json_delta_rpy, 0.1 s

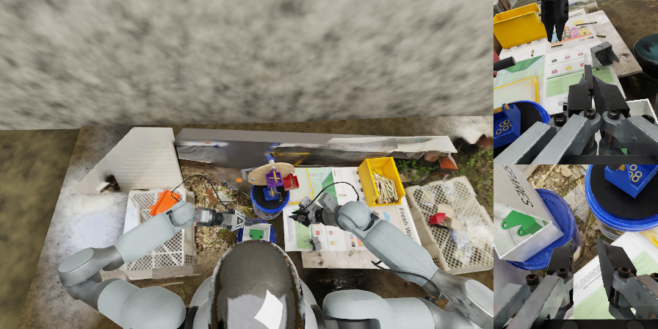R 357 -167 181, 24 56 -79, 77 -61 -20, 19. L 323 -20 200, -4 -95 -32, -97 12 -23, 6. Camera 59 8 1267, 44 1 -90, -1 -100 -2

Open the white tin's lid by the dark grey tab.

{"right": {"position": {"x": -6.4, "y": 2.0, "z": -0.7}, "rotation": {"roll": -2.6, "pitch": 0.2, "yaw": 3.0}}, "left": {"position": {"x": 7.7, "y": -1.4, "z": 1.0}, "rotation": {"roll": 0.5, "pitch": 3.9, "yaw": -0.2}, "grip": 0.00}}
